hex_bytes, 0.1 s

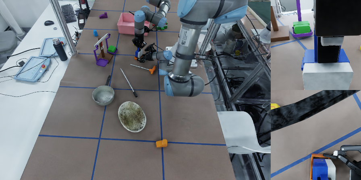R 32 911 1104, 1 100 0, 84 -1 -54, 13. L 41 1000 1097, -70 53 48, 57 0 82, 64. Camera 1015, 0 81 59, 100 0 0

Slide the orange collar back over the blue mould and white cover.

800800800800800800FFF8118017EF8168087E8BBE
